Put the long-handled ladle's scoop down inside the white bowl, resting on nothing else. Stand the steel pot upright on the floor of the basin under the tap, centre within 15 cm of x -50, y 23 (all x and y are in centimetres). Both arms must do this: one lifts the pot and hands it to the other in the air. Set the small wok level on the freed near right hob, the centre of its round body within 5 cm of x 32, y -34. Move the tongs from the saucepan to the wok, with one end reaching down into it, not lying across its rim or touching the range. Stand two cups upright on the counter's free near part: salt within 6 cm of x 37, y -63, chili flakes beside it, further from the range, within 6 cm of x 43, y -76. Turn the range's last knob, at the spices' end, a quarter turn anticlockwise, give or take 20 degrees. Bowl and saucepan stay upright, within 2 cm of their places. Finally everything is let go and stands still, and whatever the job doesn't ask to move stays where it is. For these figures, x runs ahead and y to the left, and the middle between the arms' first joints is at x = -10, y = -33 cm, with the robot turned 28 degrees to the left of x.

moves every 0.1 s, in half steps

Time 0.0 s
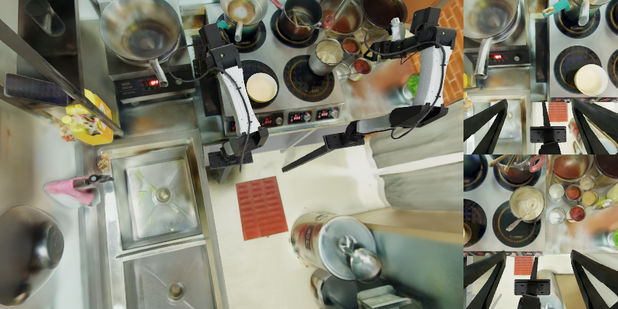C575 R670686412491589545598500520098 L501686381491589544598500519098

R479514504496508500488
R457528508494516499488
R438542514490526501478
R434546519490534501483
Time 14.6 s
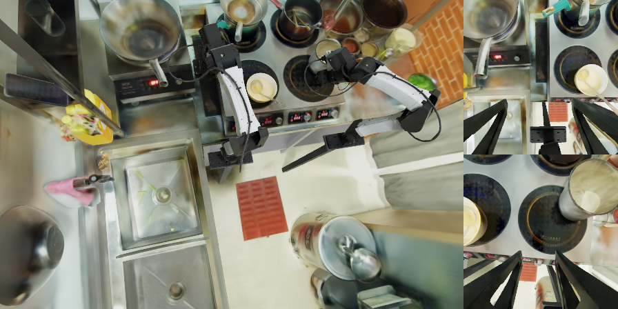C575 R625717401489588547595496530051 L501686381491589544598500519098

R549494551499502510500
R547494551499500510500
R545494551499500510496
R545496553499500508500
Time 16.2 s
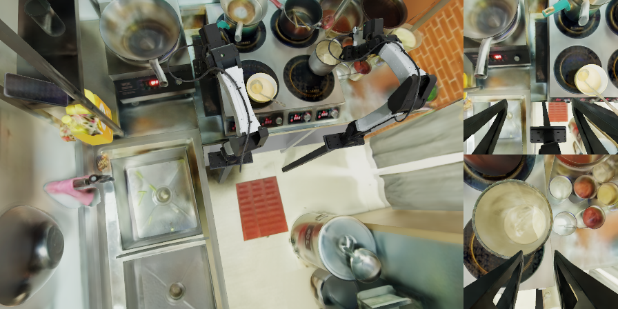C575 R663723436499590543599496510047 L501686381491589544598500519098

R509480533507498509500
R507480529507500509500
R509480529505500509500
R507480529505500509500
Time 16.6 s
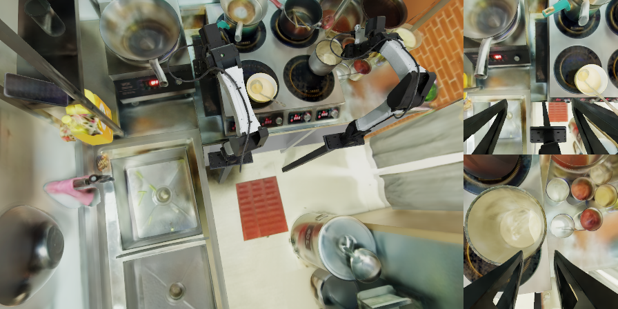C575 R665723439500590543599496509047 L501686381491589544598500519098

R505480527505500509500
R506482523505500509500
R506482521505500511500
R504482519505500511500
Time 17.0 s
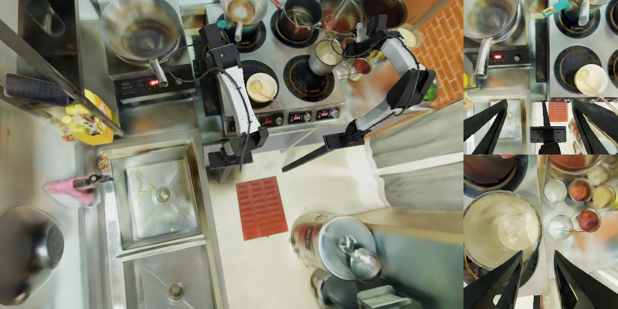C575 R667724441500590543600496508047 L501686381491589544598500519098

R500480516505500509500
R495480514505498509500
R493480511505498509500
R493480509505498509500
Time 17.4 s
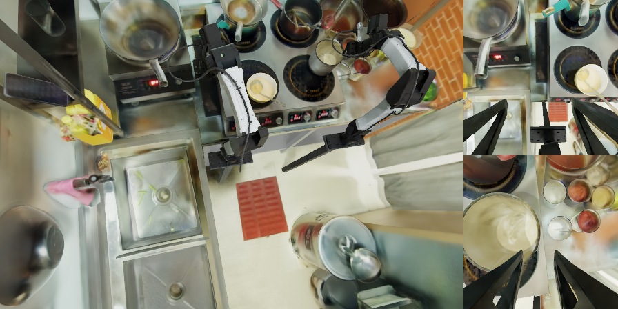C575 R668723442500590544600496508047 L501686381491589544598500519098

R493482509505498509500
R495484508505498507500
R498490504
R498494502
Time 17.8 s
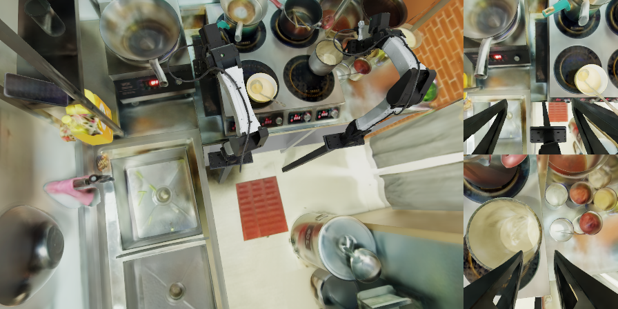C575 R667722443497589545600499509047 L501686381491589544598500519098

R500494502
R500494502
R502494502
R502494502
R502494502
R500496502
R500496500
hold
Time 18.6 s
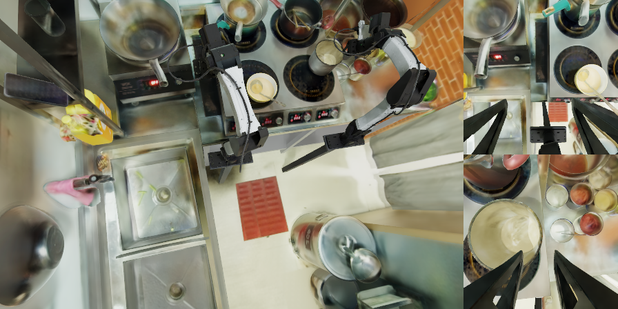C575 R667722443496589545600500509047 L501686381491589544598500519098

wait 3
R501518510
R500538522
R499566534
R500596538
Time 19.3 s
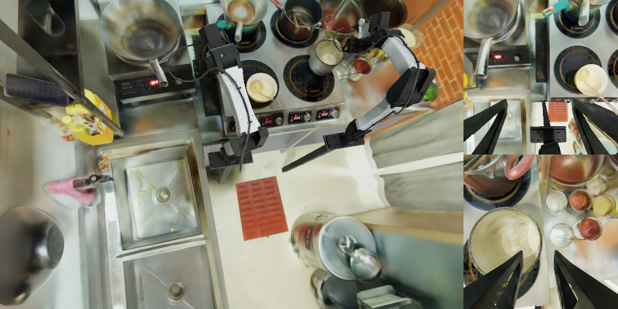C575 R667723448496587549600500509047 L501686381491589544598500519098

R499594526490502499500
R500582520492502499500
R500564520
R500556516
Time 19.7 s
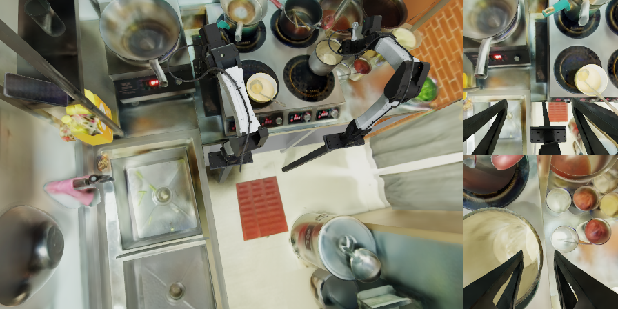C575 R666731452496587549600500509047 L501686381491589544598500519098

R499558510492500501500
R500556502490500501500
R500554500490500501500
R500546498492502499500
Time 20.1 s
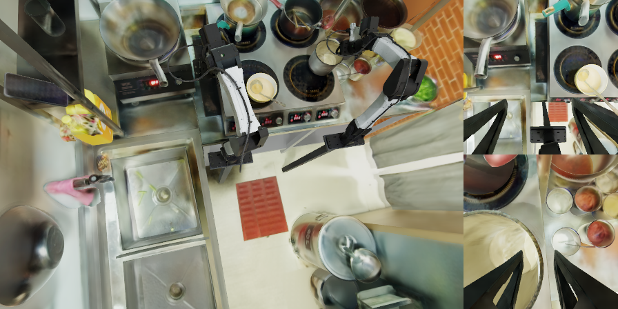C575 R666735454496587549600500509047 L501686381491589544598500519098

R501542494492502499500
R501540492492500499500
R501540488490500501500
R501540488490500501500
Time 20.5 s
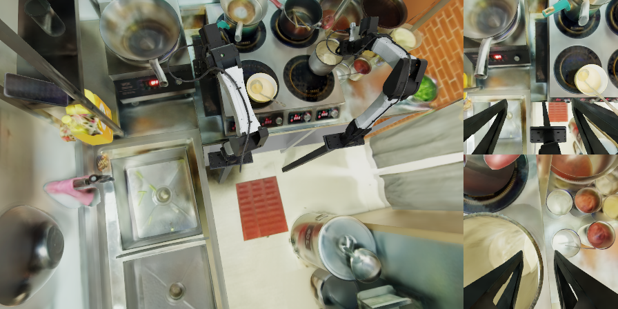C575 R666735455496587550600500509047 L501686381491589544598500519098

R501540488488502499500
R501536488490502499500
R501524492492500499500
R501510494496500500460
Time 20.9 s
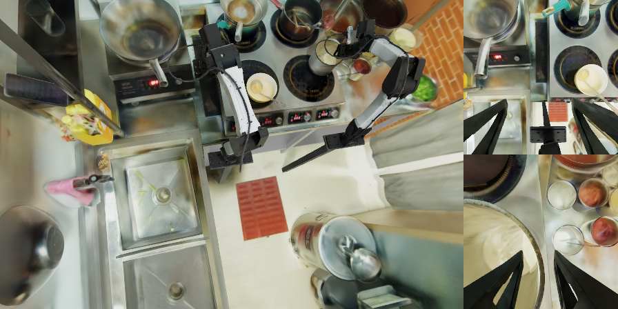C575 R666740453496589545600500509037 L501686381491589544598500519098

R500498500500500500460
R500498500500500500473
R500498498500500500493
R500498498500500500493
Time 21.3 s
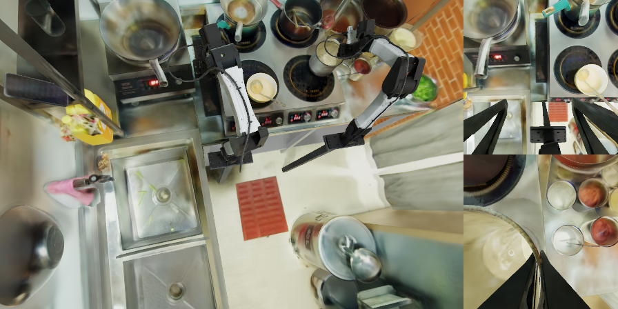C575 R667740453496589546600499509007 L501686381491589544598500519098

R500498498500500500493
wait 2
R500478498
R500458498
R500432498
R500406504
R497394512508500503493
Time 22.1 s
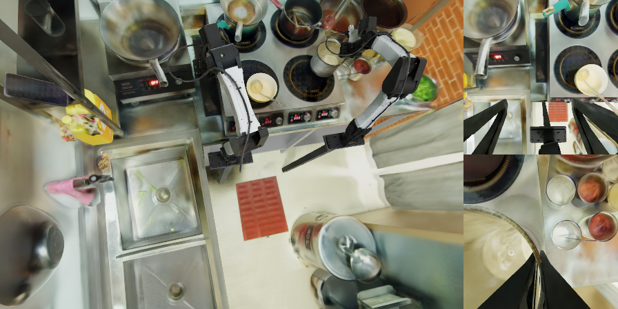C575 R667736451497591540600499509007 L501686381491589544598500519098

R496390516512500503493
R497416512512500503493
R497436508512500503493
R495450508512500503493
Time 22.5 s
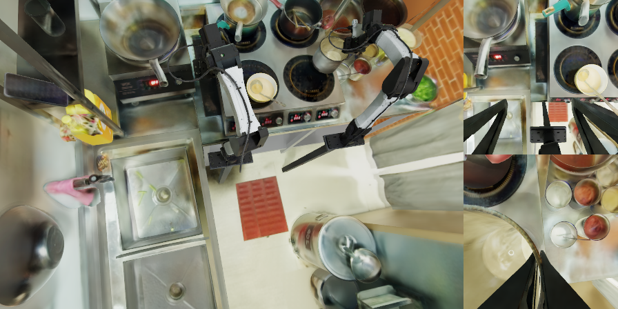C575 R667730451497592539600499509007 L501686381491589544598500519098

R497448512514500503493
R496446518516500504493
R496446520518500504493
R496448520518500504493
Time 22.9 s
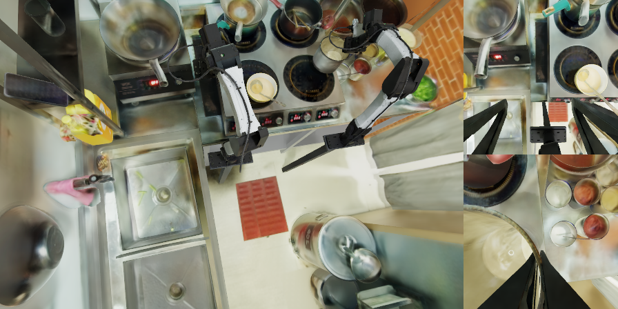C575 R667728451497592540600499509007 L501686381491589544598500519098

R496456516516500504493
R497470512512500503493
R497486510506500503493
R497500506
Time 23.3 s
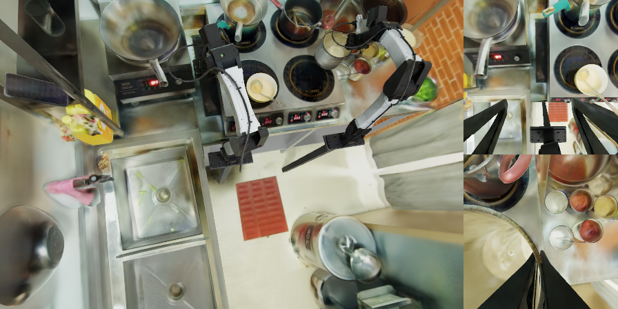C575 R667723453497589545600499509007 L501686381491589544598500519098

R498504504
R498506504
R498506502
R498506502
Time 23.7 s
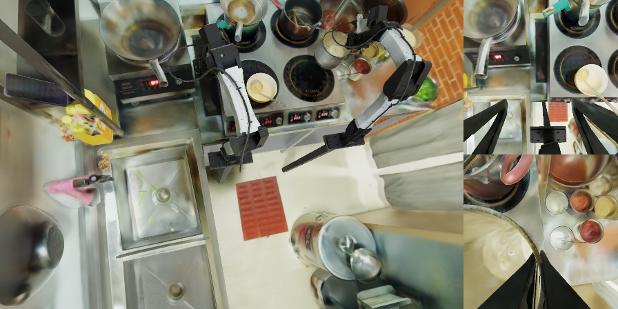C575 R667723453496589545600500509007 L501686381491589544598500519098

R498508502
R500508502
R500506502
R500508500
R500508500
R500508500
R500508500
R477498488498496500493 L522498504502504500495
R454488473500492500493 L543498510504506500495
R436478459500488500493 L561496514506510501491
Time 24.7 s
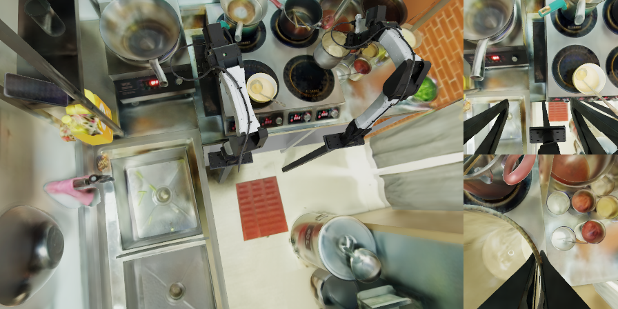C575 R664723453495589545599500510007 L505686382493589544599500515093

R421470446500484498493 L565494513508508501493
R432464439500486498493 L555488512510504501500
R438460435500488496493 L555488512512502501493
R444464434498490496493 L557488516512502501493
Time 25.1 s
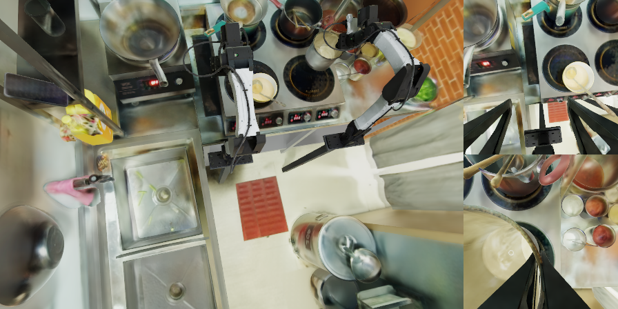C575 R650718447489588546598501520007 L516686384497588547600499508083

R448472436497492494493 L555490516510502501500
R446474434497492494493 L557488518512502501492
R446472434497492494493 L557490518512502501493
R452466439499492494493 L555490518512502501500
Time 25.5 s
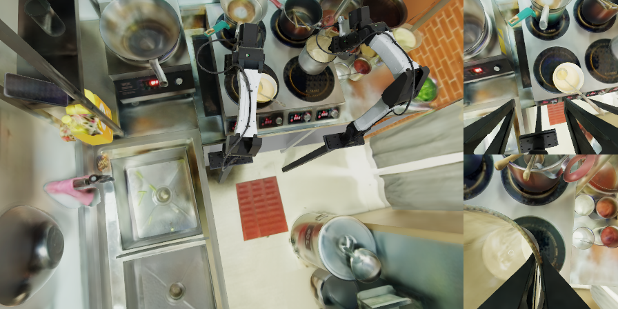C575 R638716440486589543596501528007 L527685386500587550600500501075

R450462439501492494493 L555490518512500499493
R448454442503492494493 L556488520512500499493
R451452447505492494493 L554490520510500501500
R449448447506492497493 L558492524510502501492
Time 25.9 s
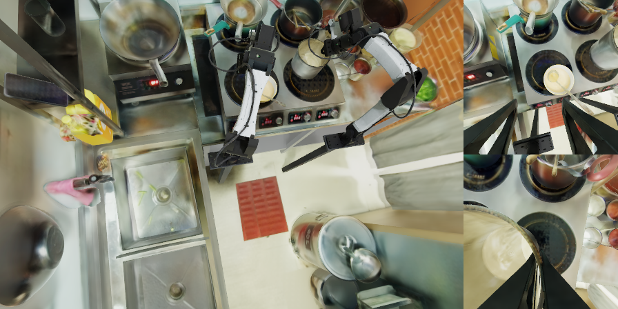C575 R627712433484590541594501535007 L538684388503585553600499496067

R451448447506492497493 L557492528510502501492
R455452447504492496493 L555488528512502499500
R453450447504492496493 L557482528514502499493
R453454447505492494493 L561478528516502500493
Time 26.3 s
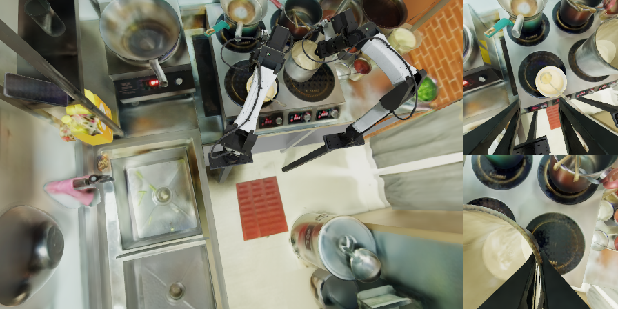C575 R616706426480589541591501542007 L548685390505584554600500490057

R457460451505494494493 L559476528516502500500
R458468454503494492493 L555480530514502497493
R464476460501494492493 L546480527514500497494
R469484467501496490493 L540480524512500497500
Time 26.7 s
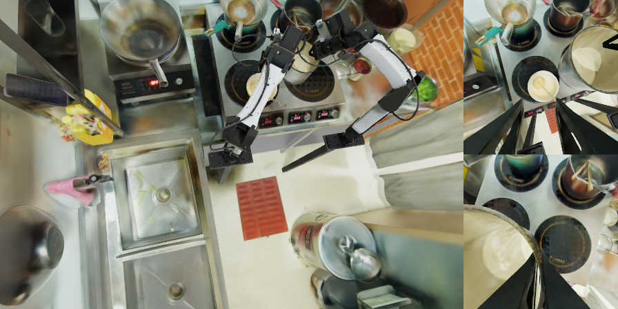C575 R606700419475588541588502548007 L557685393508582556599500486049

R477492472499498490493 L536480522512500499500
R490498479499500490493 L526482519510498499500
R496498483501500490493 L522484516510498499495
R497496488503502490493 L518484516510498499495
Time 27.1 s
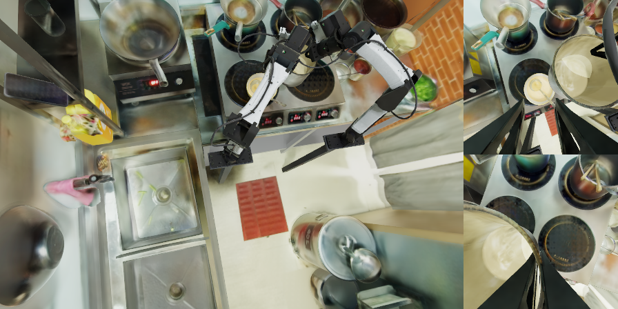C575 R601699416475589539586502550007 L562684394509581558599501484046

R495496487503500492493 L518484516510498499500
R495496489503500492493 L518484516510498499500
R497496490503500492493 L519484514508498499500
R497496490503500492493 L519484514508500499500
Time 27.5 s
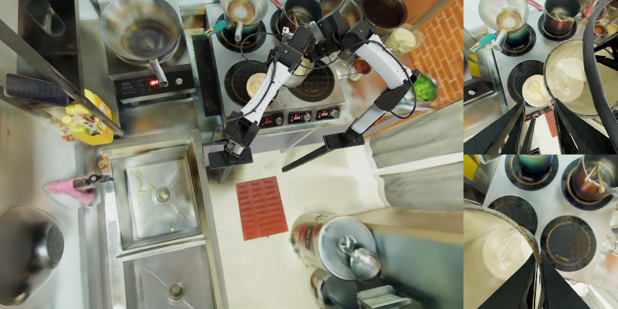C575 R599698414475588539586502552007 L564684395509581558599501483045

R495496489503500492493 L519484514508500499500
R501498492503500492493 L513486511508498499500
R506500497503502492493 L509486511508498499500
R510502499503502492493 L505486511508496499500
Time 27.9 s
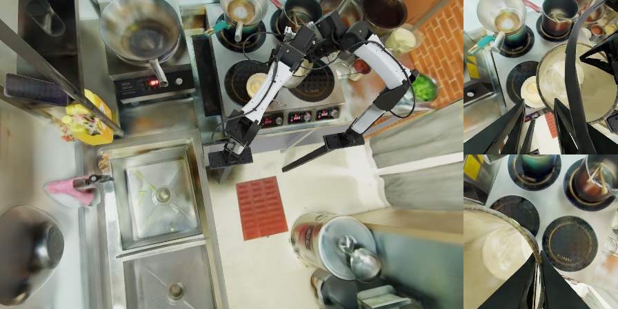C575 R597697413474589539585502553007 L566684395510580559598501482045

R510502499503502492493 L505486511506496499500
R510502499503502492493 L505488511506496499500
R510502499503502492493 L505488509506498499500
R508500501503502492493 L503490506
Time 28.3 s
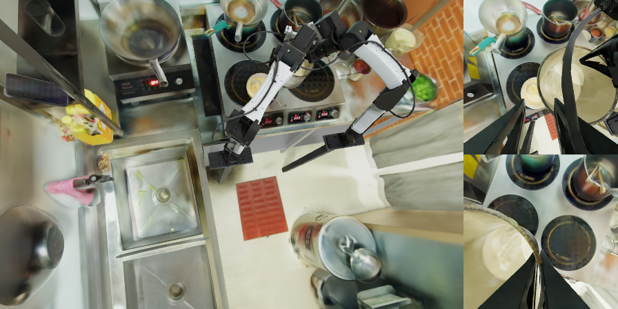C575 R598697413476589539585500552007 L566683396510579560598501483045

R506500501 L502492504
L500494504
hold
hold
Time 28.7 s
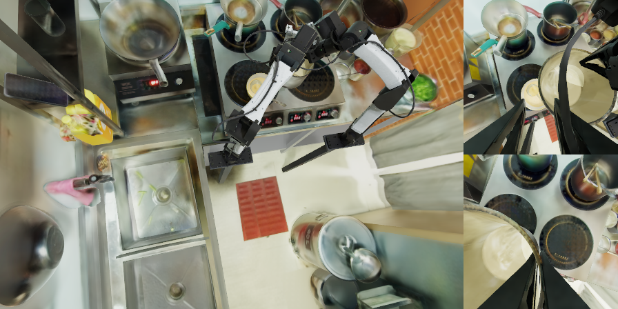C575 R598697413478589540586498552007 L566682396510578561599501483045

hold
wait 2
L503514510
L506526523
L507538531500500498500
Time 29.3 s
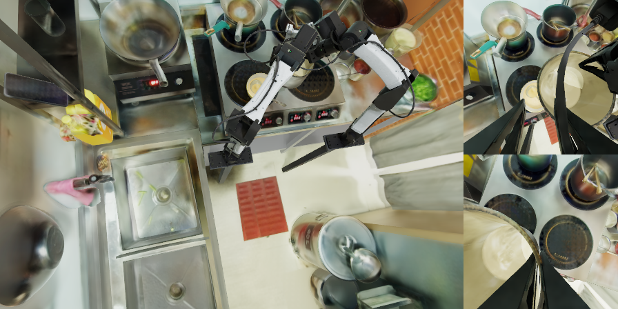C575 R598697413478589540586498552007 L567683398510577563599501483045

L509548533
L505548533
L505540533
L505538529
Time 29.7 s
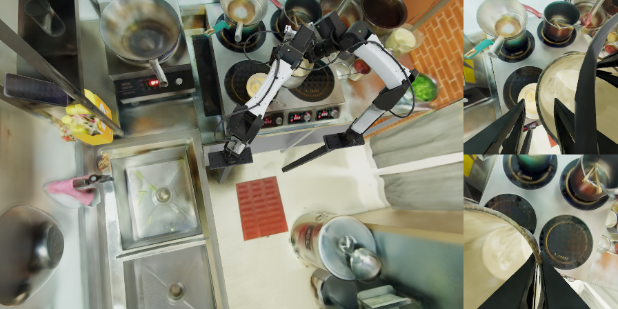C575 R598697413478589540586498552007 L568688403509577563599500485045

L505538527
L504532517
L503530514
L501528512
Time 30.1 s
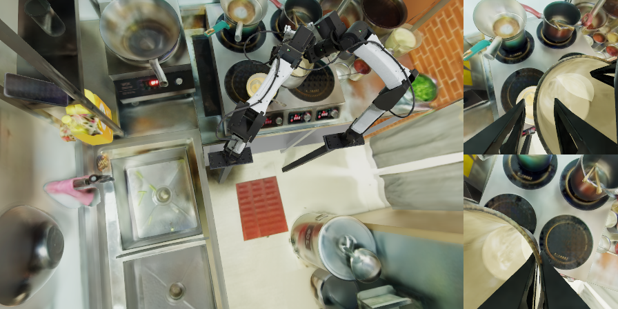C575 R598697413478589540586498552007 L569691406510577563599500485045

L499528512
L499532512
L499534510496504502500
L499530508496504502500
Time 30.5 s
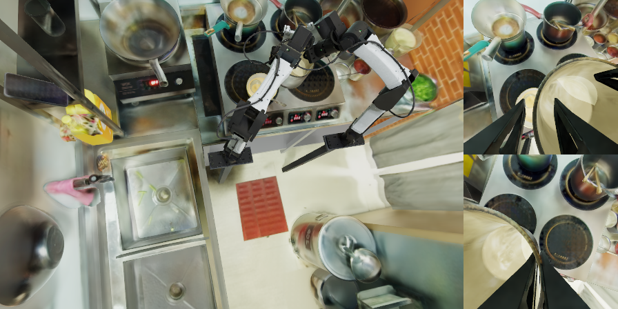C575 R598697413478589540586498552007 L569693408510577564599500485045

L499528508494504501500
L499528510496504502500
L497526506
L498520504
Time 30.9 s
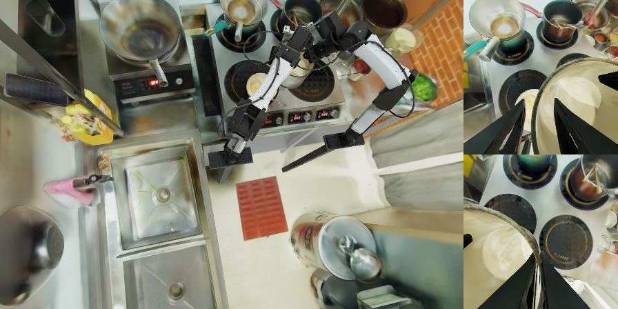C575 R598697413478589540586498552007 L570695409510577564599500484045

L496518500
L496518500494502499500
L496518498494502499500
L496518498494502501500
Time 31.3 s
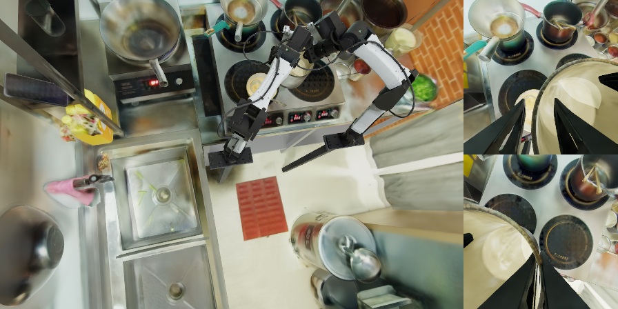C575 R598697413478589540586498552007 L570695409510577563599500484045

L496516498
L498512498496502502460
L498508498498502500460
L496508496498500502477
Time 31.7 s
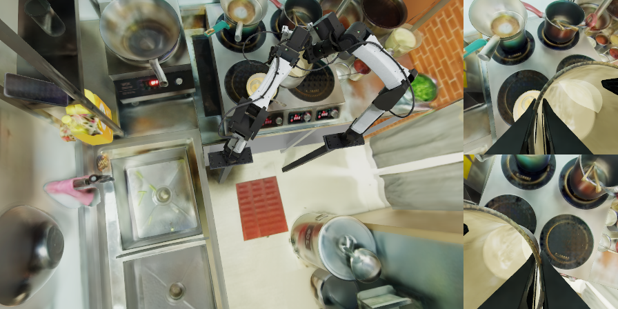C575 R598698413479589541587497549007 L569696410510576564599499486011

R502498500500494500493 L499506490496506504490
R502496498500494500494 L497504490496506504490
R502496498500494500494 L497504490496506504490
R502496498 L497504490496506504490
R502496498 L499504490496506504490
R502496498 L499504490496506504490
R502496498 L499504490496506504490
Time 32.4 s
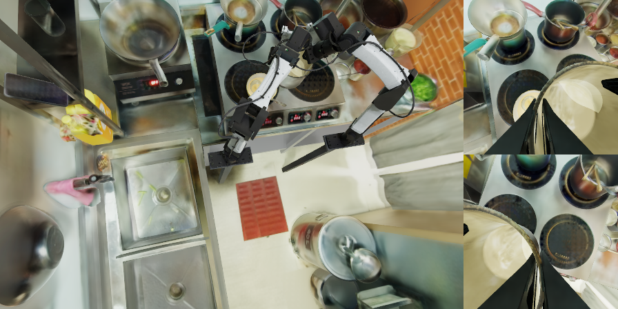C575 R598698413479589541587498550007 L569697410510577563599499486011

R502496500 L499504490496506504490
R502496500 L499504492498506504490
R502494500 L499502492498506504490
R502494500 L499504492498506504490
R502494500 L499502492498506504490
R502494500 L499502492498506504490
R502494500 L499502492498506504490
R502494500 L499502492498506504490
R502494500 L499502492498506504490
R502494500502496500540 L499502492498506504490
R502494500502496500540 L499502492498506504490
R504496500502500500529 L500498496
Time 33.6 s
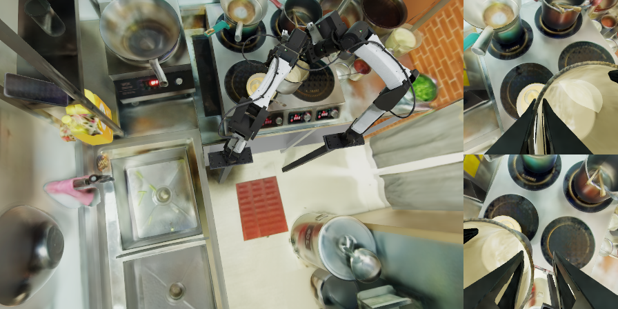C575 R597696413475588540584499555046 L568701406508582556598505479011

R504504498500508498500 L509472515511492489490
R504512500498510496500 L511460527518488484490
R506514501498510496500 L511460527518488484490
R508512503498510496500 L512462525518488486490
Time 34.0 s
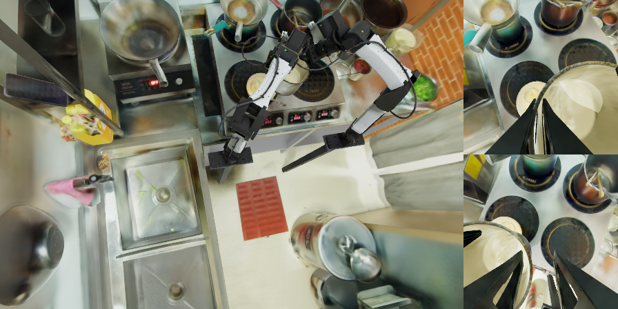C575 R597696413474588540584500554048 L568701406509582556598504480011

R506512503499508494500 L510464521515490487490
R504512500499506494500 L508470517513494491490
R502512498498502496500 L503480510509496495490
R505488488 L500490504
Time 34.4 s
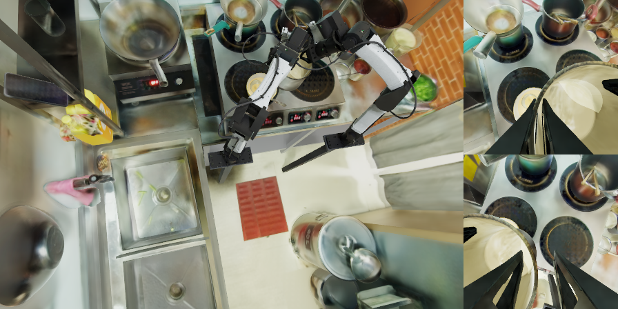C575 R598696413477588541586499551048 L569698409511579561599500483011

R510466477500498500500 L498496500
R517438468502498502500 L498498498
R522420462506500505500 L498498498
R521432468504500504500 L498498498
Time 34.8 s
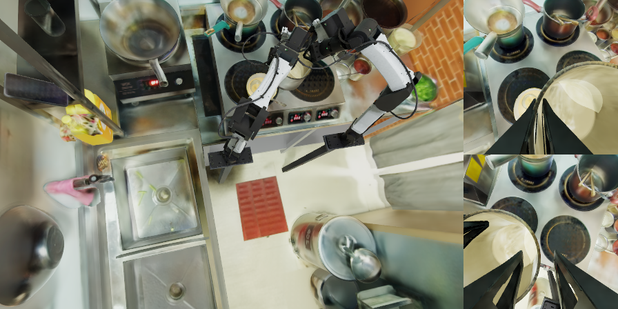C575 R599689409476587542586499551048 L569698409510578561599500484011

R544464460499506508500 L471492489500494502490
R567492454495514512500 L444488478500488502490
R562498460497514512500 L444490476500488502490
R551504473498514518500 L425500470496484504490
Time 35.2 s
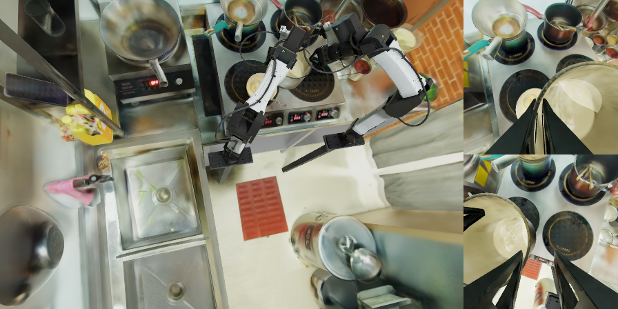C575 R604686403470585543587507548048 L567693408512575564599498485011

R566532479493518507500 L405510470491476507490
R589562477488522501500 L381516466489470509490
R594556483487522489500 L390510473491470511490
R610556485486524477500 L370498471495464512490
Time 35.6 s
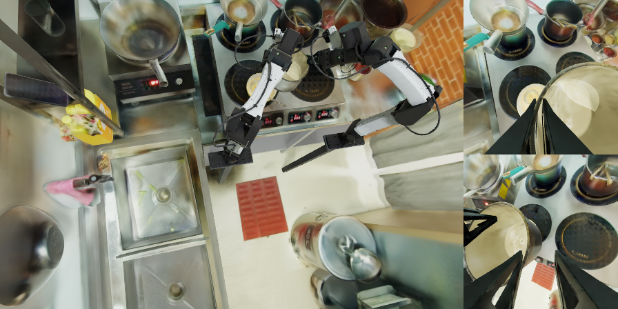C575 R600687400453577542584525548049 L563694404515577562599493485011

R626564487485526466500 L348492469496458516490
R632570487484526458500 L356500469494458518490
R610560483485520468500 L373498465494464516490
R544518486495506489500 L448520473489486509490
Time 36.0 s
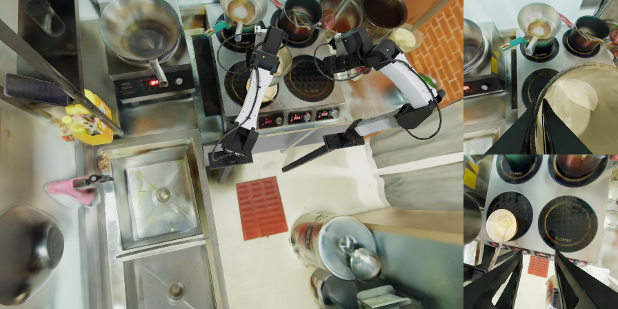C575 R617697399472587540593514535049 L542687401497573568600498507011

R531514487498506500500 L451536471483488504490
R531514489499508506500 L433536469481484504490
R535520489499510508500 L415528461483480504490
R522508496501506508500 L441524466486488503490
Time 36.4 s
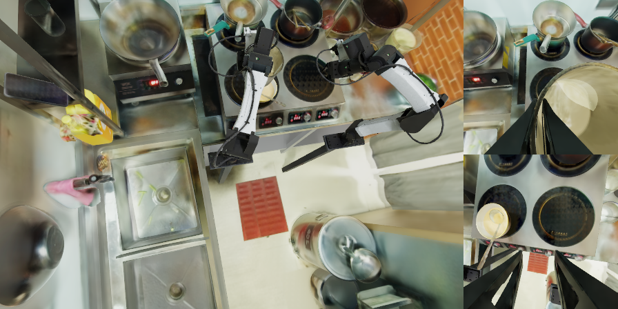C575 R623702397475589539594513531049 L531686398489574566598499518011

R514504497501506512500 L445524464486490503490
R512508497501506512500 L442530462484490502490
R521518492499506514500 L426534458482484502490
R513508493499504512500 L447536467484490502490
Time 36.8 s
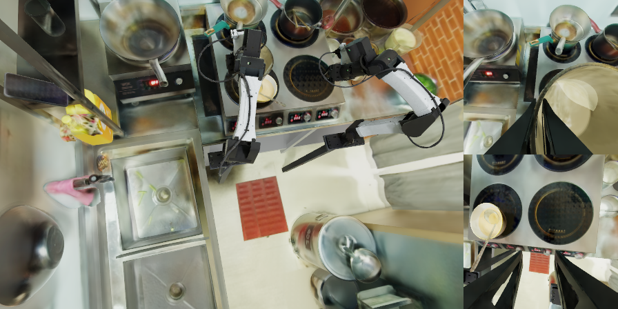C575 R627705396476589539595515526049 L520684394482574565596499528011

R511506493499504514500 L451534465484492500490
R509508493499504514500 L448534463484490498490
R517518490497506514500 L430534455482484498490
R511510493499504514500 L451534465484490498490
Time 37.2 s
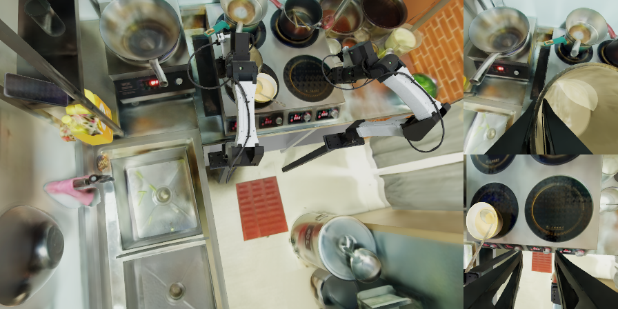C575 R630708394475589538596518521049 L509683388474574562592500539011

R509508493499504514500 L457534464484490498490
R511510493499504514500 L454538461484490496490
R517518490499504514500 L438538454484484494490
R509510493499502514500 L453538463484490496490
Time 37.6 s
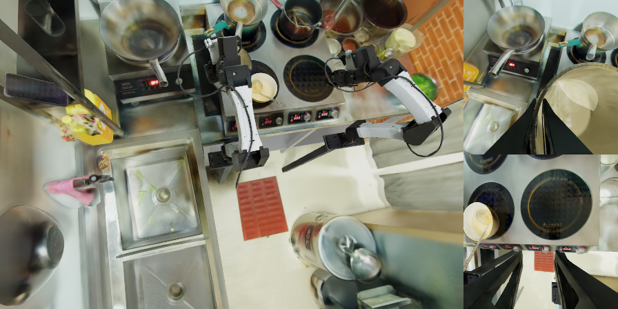C575 R634712393475589537596520517049 L498683382467574559587500549011

R507510493501502514500 L459536464484492494490
R509510495501502514500 L460540462485490492490
R515520489499506514500 L443540452485484492490
R509510493499502512500 L461540464485490492490
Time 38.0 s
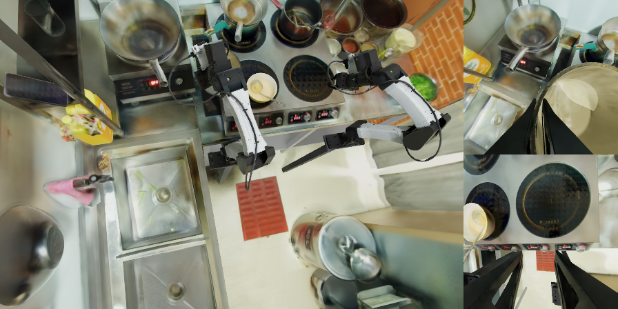C575 R638715392474589537597523512049 L488683376460574554580501559011

R507510493499502512504 L466540462487492493490
R509512495499502514500 L462542460487490491490
R517520490499504514500 L447542450489484489490
R509510493501502512500 L463538466489490491490
